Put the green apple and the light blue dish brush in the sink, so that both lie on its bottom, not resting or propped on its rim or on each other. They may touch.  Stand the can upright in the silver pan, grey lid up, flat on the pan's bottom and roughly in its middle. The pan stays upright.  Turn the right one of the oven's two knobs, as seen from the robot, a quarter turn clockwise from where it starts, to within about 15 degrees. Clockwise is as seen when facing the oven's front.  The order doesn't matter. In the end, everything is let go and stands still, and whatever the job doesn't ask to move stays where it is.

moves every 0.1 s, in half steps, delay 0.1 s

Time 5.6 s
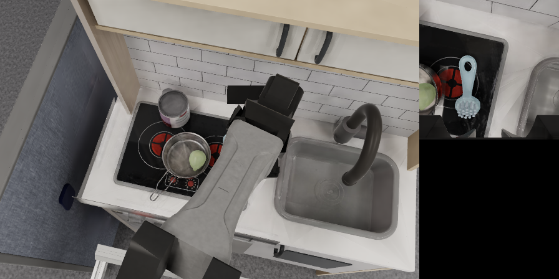C569 R518674299502597522600498499035

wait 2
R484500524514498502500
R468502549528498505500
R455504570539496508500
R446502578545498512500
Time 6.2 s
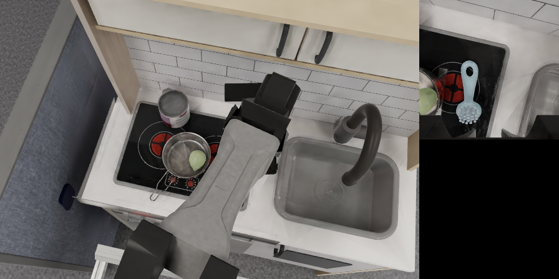C569 R516676302502597526600498501035

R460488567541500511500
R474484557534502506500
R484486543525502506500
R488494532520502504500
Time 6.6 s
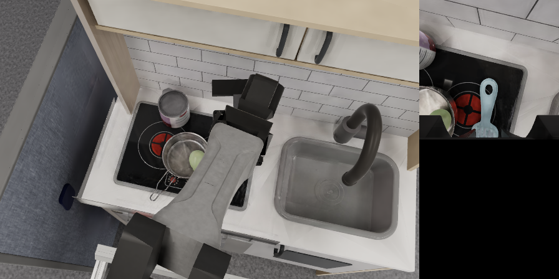C569 R511679310498593537600501503035

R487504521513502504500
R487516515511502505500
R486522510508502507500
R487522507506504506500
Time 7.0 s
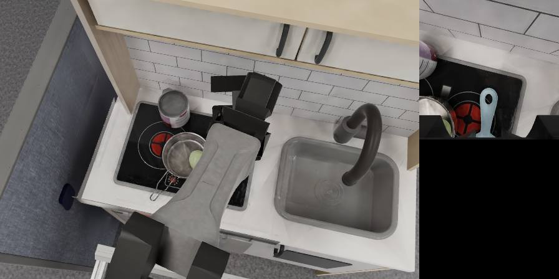C569 R511679313498591542600500503035

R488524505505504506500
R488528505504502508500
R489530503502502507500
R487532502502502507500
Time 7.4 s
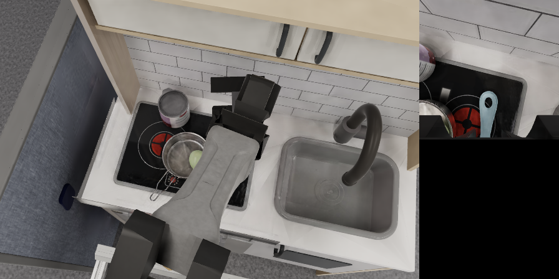C569 R511681314499590543600500503035

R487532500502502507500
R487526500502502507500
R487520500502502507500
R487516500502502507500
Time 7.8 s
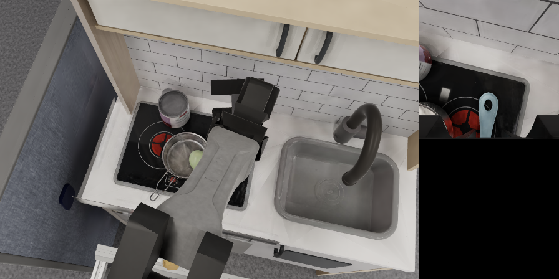C569 R511683314499590543600500503035

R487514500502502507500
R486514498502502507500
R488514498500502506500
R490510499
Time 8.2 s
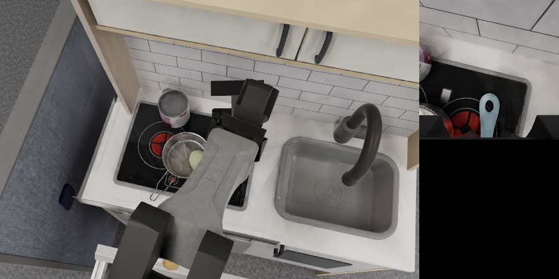C569 R510684314498590543600501502035

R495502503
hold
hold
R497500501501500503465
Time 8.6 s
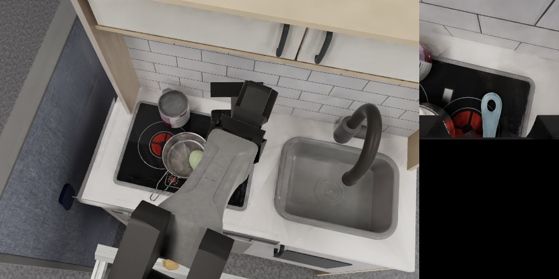C569 R510685314497590543600502502035

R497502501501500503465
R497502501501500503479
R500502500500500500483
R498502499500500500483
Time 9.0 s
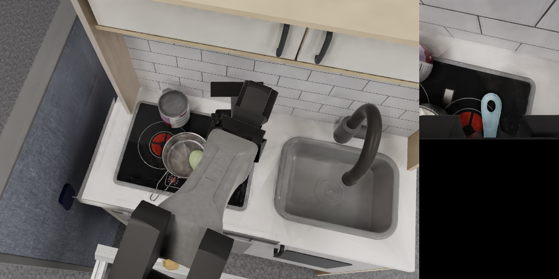C569 R509685314497590544600503502019

R500502500500500500483
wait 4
R504478493502502494490
R510452488505506491490
R534444477507508485490
R556436467508510482490
R585438464510512476490
R608444463510512474490
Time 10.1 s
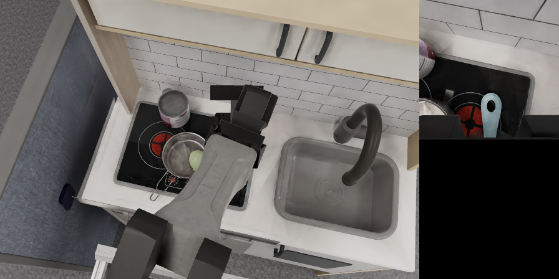C569 R509684312497590544600503501019

R607454464510510474490
R604460468511506472490
R602460467511504472490
R596454473511504472490
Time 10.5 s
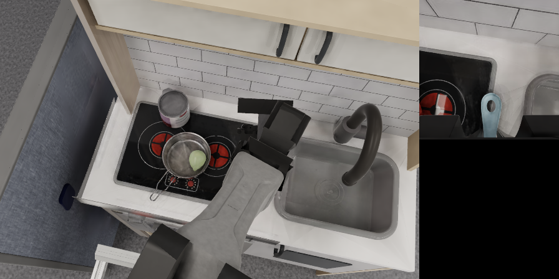C569 R522683306504589546600498494019

R603450473511504470490
R606450475511504470490
R599452472511504472490
R593464477510504474490
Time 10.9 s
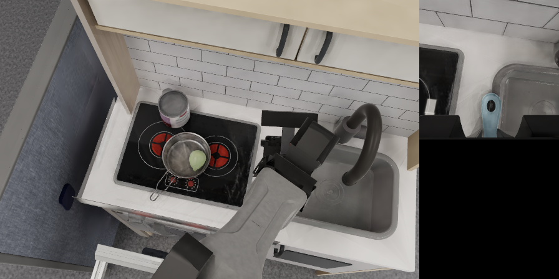C569 R535683300513587548599491490019

R586478481508502475490
R564502495507500479490
R547524504503498484490
R533546508501498490490
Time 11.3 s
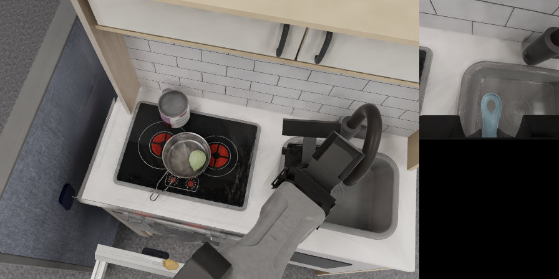C569 R545683298521583552598484487019

R525550506499498491490
R524528505500498492490
R526514510501500490490
R530506511504500489490
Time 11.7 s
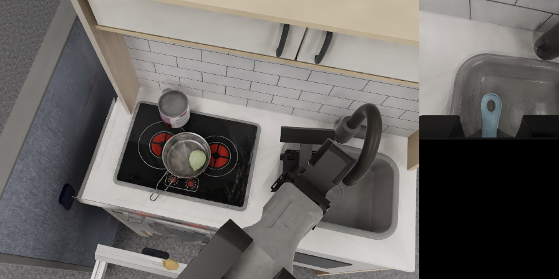C569 R546693299520584551598484487019

R528508511501500490490
R525508506500500492490
R522502503500500492490
R524498503500500492490
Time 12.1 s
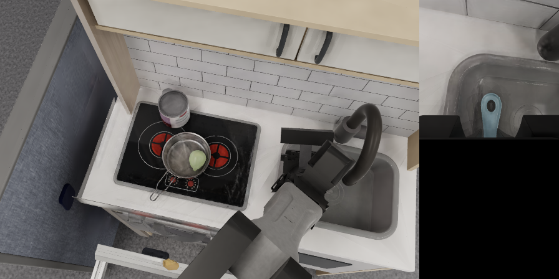C569 R547697300521583551598484487019

R524498503500500492490
R522504503500500492490
R520506502498500493490
R518500502498500493490
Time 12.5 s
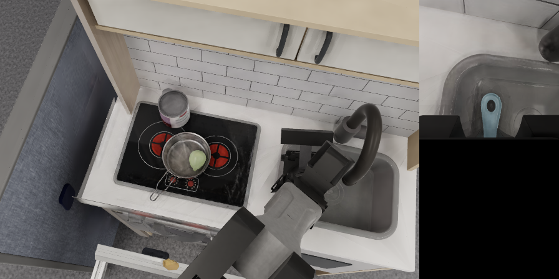C569 R548698301521583552598483487019

R518496497498500493490
R516494497497500495490
R516492497497500495490
R516492497497500495490
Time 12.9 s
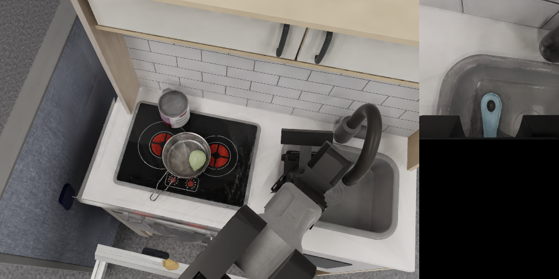C569 R549699301522582553598482487019

R516492497497500495490
R514492496
R513492498
R511492499
R508492500
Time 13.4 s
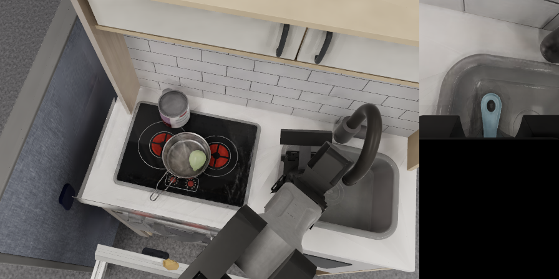C569 R549700301522582552598482488019

R506494500
R505496497
R501498496
R499500496
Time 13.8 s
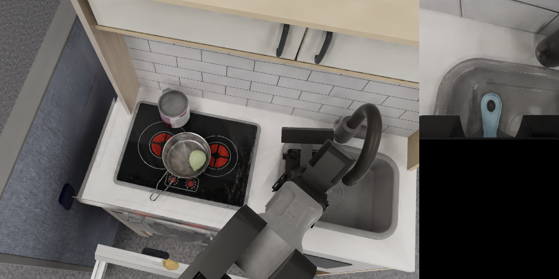C569 R550699302523582553597480488019

R497502495
R499500496
hold
hold
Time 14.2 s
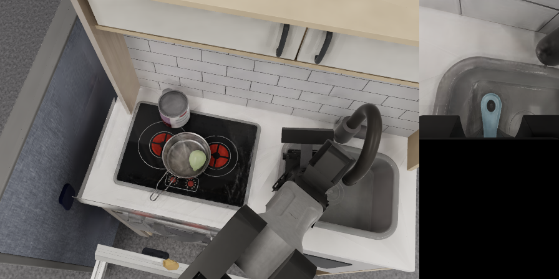C569 R550699302523582552597480488019

hold
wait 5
R499498502500500500514
R499498502501500498511
R499498502501500498511
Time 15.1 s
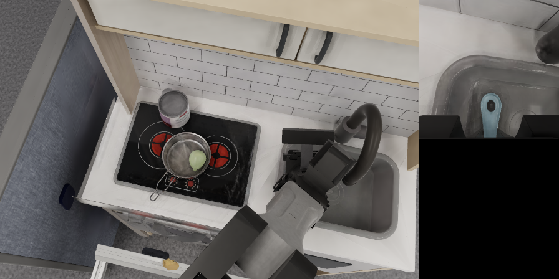C569 R550699301523582552597480488025

hold
R495500503
R495500503
hold
R491456501
R485414502
R470386503500496500500
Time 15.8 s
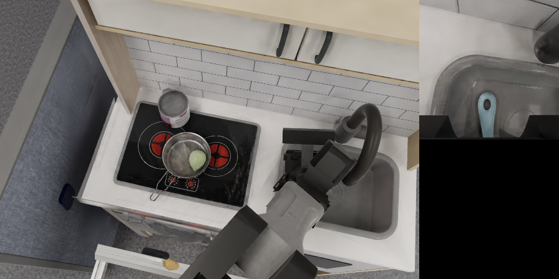C569 R550698301523583551597480488029

R460368515499492496500
R439390521494480494500
R418426514485470495500
R431466499484474499500
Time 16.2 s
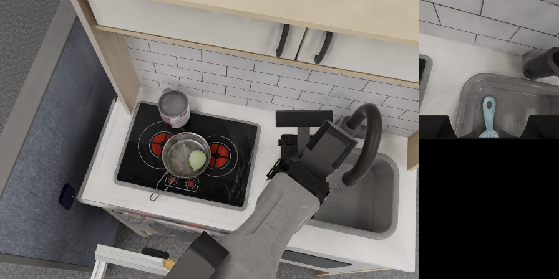C569 R546682303523582553597478492029

R429476493480472498505
R430470495479468493505
R445464495483474493500
R436456505486468491500
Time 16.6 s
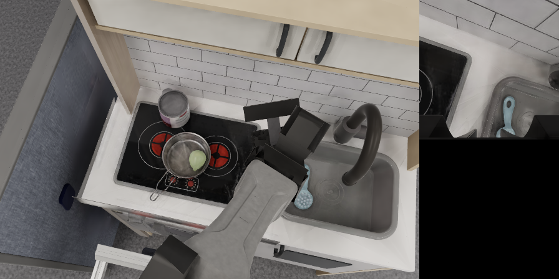C569 R533679304515587547597478510033

R433454506487466490500
R448458505488472490500
R439460508488468490511
R435462507487466490511
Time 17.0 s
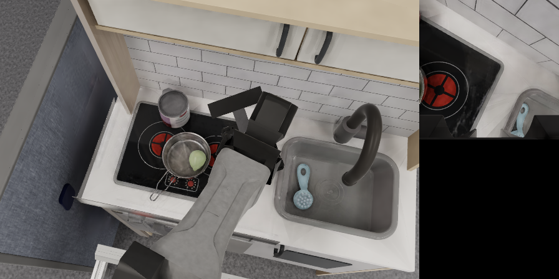C569 R522676306510590543593477527036

R448466505488472490506
R437468508488468490500
R433470506487466490500
R448470505490472491500
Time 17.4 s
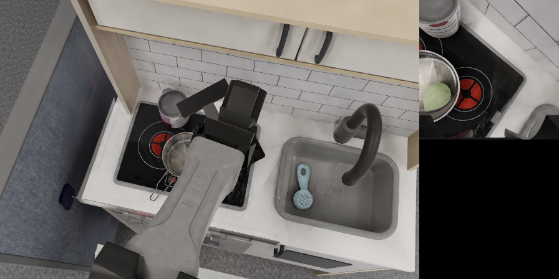C569 R513675307506592538588477541044

R443472507490470491500
R448474505490472491500
R450476505490474491500
R463478505494480492500
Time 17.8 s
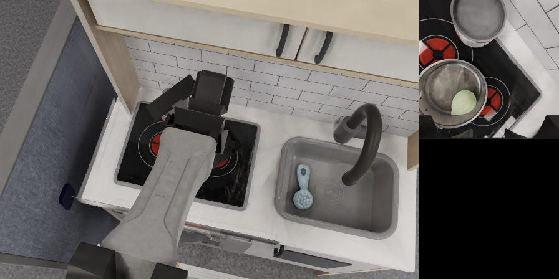C569 R503674308504595532579478557044

R470482503494482494500
R475486500494484494500
R474486502494484494500
R474488504493486496500
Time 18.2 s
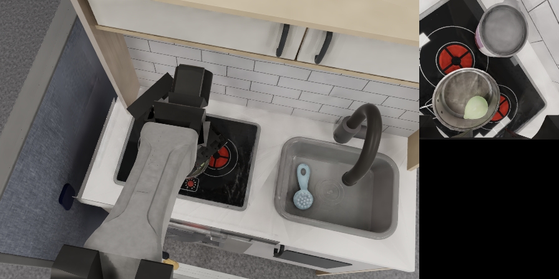C569 R498673309503595530574478563044

R478490504493488496500
R482494503493488496500
R481500500493488496500
R479504500490488497500
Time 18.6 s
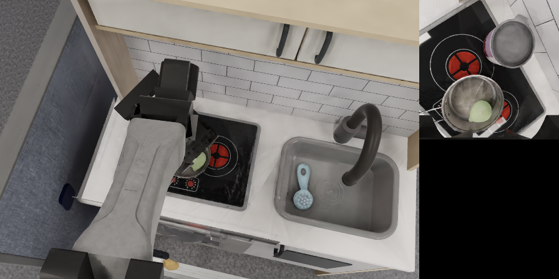C569 R494671310503596529570477568044

R483504501492490498500
R489504501492492498500
R494506498494494498500
R496506499494496498500
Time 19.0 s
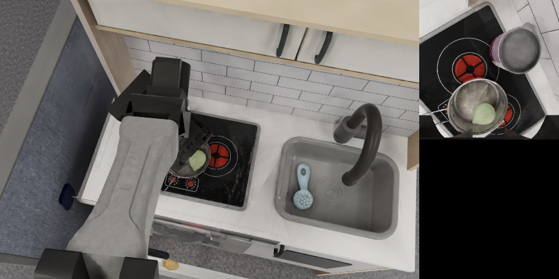C569 R492670310502596528567478571044

R496506499494496498500
R496506499494496498500
R496506499
hold
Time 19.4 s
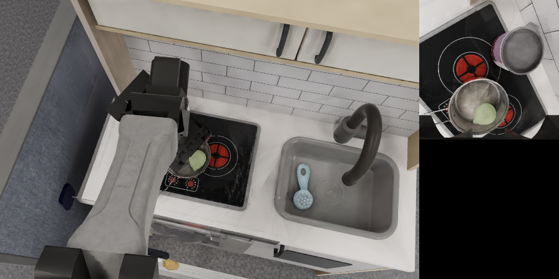C569 R491671310503596526566479572044

hold
hold
hold
hold
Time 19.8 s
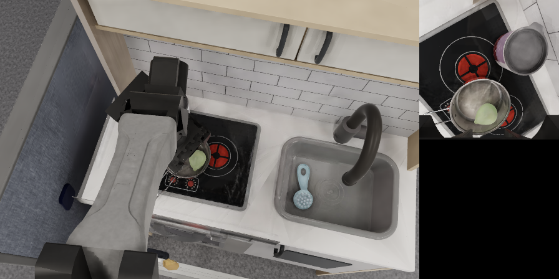C569 R491671310503597525566479573044

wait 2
R499506502498500499500
R499512502496498501500
R499516502496496501500
R500518500494494500500
R498518499494494500500
R497518501495494503500
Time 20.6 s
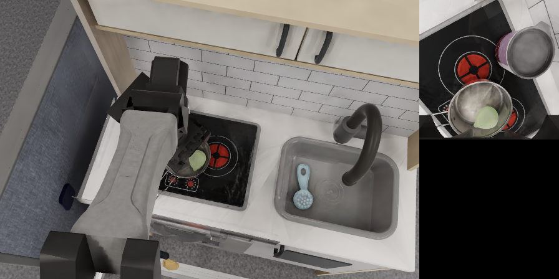C569 R491673310503597523564481574044

R497518501496496501500
R497516501
R497514503
R499516504
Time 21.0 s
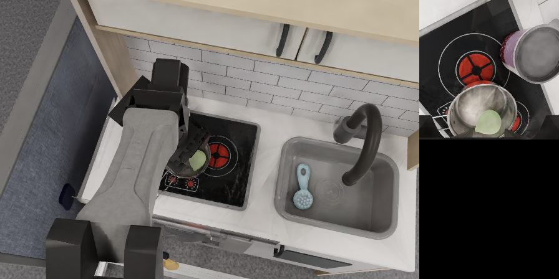C569 R491676310502598520563483576044

R501518504
R501518504
R503522505
R502526507
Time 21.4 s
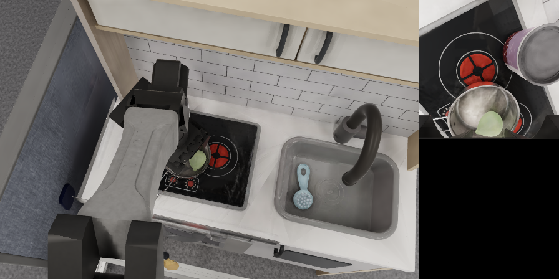C569 R491677310502598518563484576044

R503526505
R501530503
R504532501
R504530501
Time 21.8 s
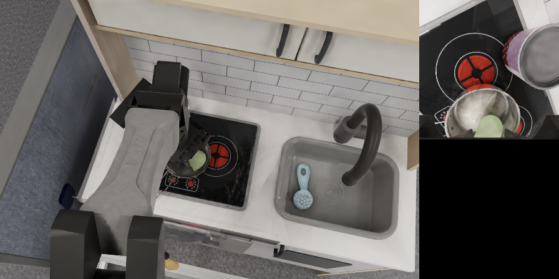C569 R491679310502598519562484577044

R504524501
R504518501
R503514503
R504514501
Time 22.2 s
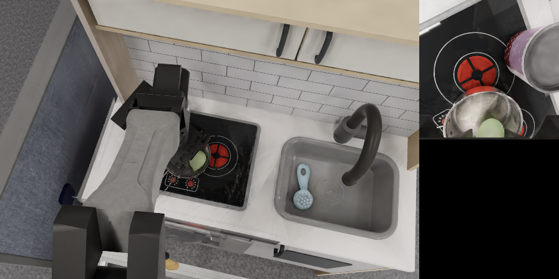C569 R491681310502598519562484577044

R502514501
R502512501
R499506502
R501504503
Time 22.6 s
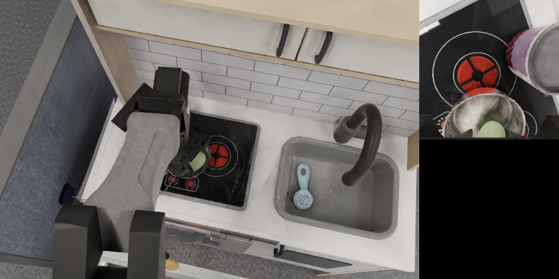C569 R491682310502598520562483577044

R497502501
hold
hold
hold
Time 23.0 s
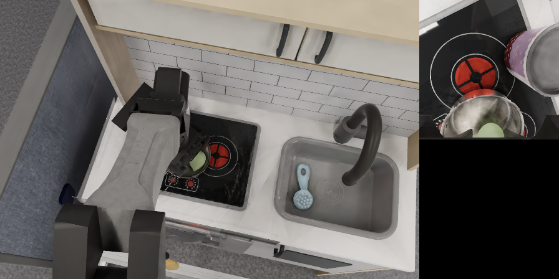C569 R491683311502598521562482576044

R499500497499500502471
R499500497497500501471
R501500498499500502483
R501500498499500502486
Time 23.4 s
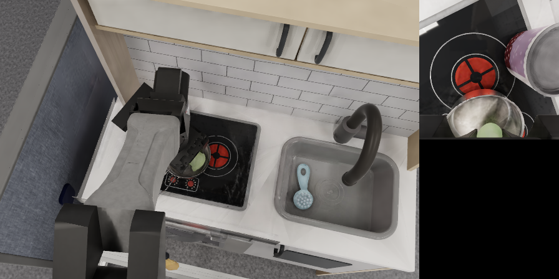C569 R491683311502598521562482576031

R501500498499500502486
R501500498499500502486
hold
hold
hold
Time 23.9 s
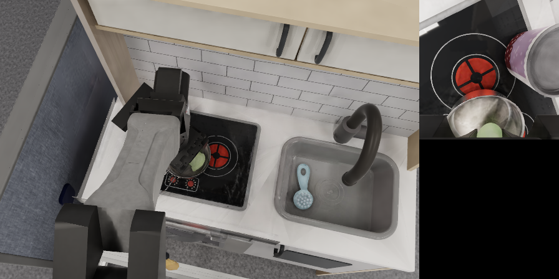C569 R491683311502598521562483577031

hold
R494468505498500499505
R490438512
R490416513511500497500
R490408513525500495500
R490422491520500496500
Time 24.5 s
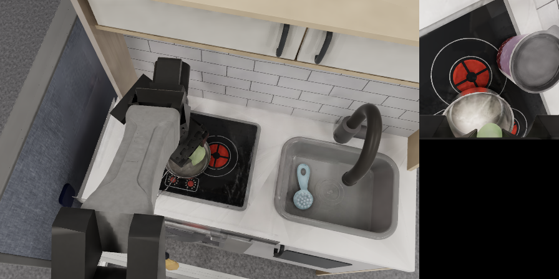C569 R491678313502598521562482576031

R492426485516500495500
R505446478512500495500
R518464464506502495500
R546476460499498496500
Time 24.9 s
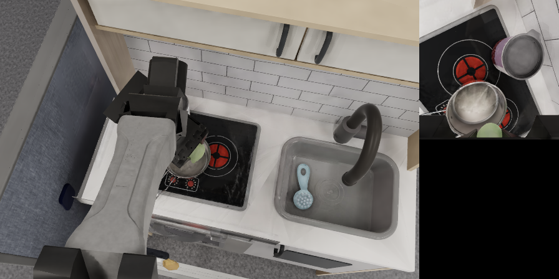C569 R491671311502596528562477575031

R570474470498492493500
R587474475496488492500
R560474481496488492500
R555474486496484492500
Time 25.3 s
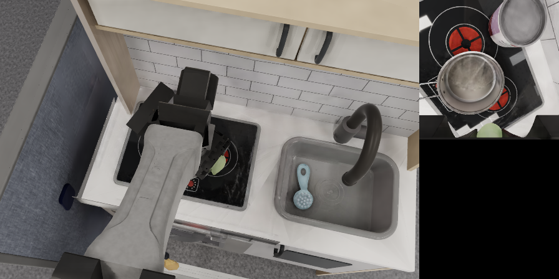C569 R503671305504597525561478576031

R560476489494482492500
R575476488492482491500
R563478492494486494500
R561490492492484493500
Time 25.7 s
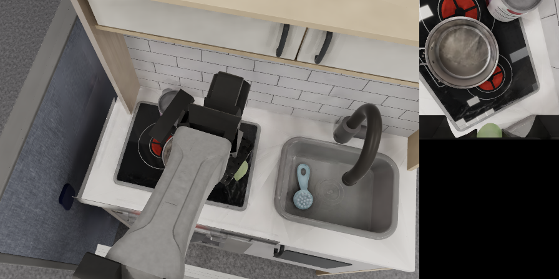C569 R514669302506597522557479580031

R561498492487482494500
R574502492485482493500
R561496494489486495500
R563498494490486493500
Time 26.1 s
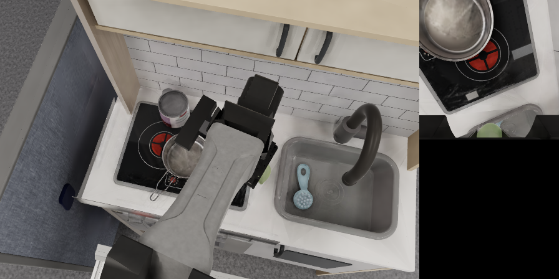C569 R524671300506598517552482584031

R565502499488484492500
R581508502487482490500
R565504499490486491500
R567504494488486490500
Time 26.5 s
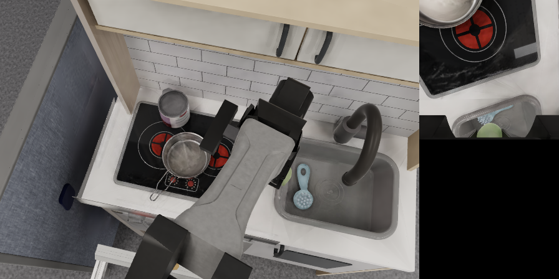C569 R534674300506599513547485587031

R572502497487484490500
R587508504485484487500
R570504499487488488500
R565512493485488487500
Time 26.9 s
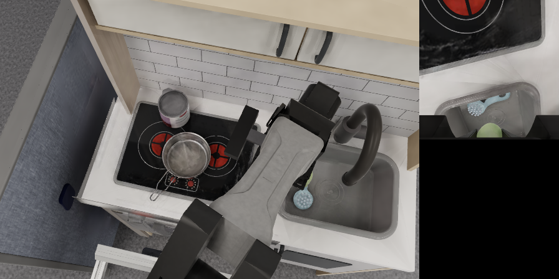C569 R544677301507599511542488590031

R564520495485486489500
R563518501487488490500
R551534499490492491500
R534540498492496491500
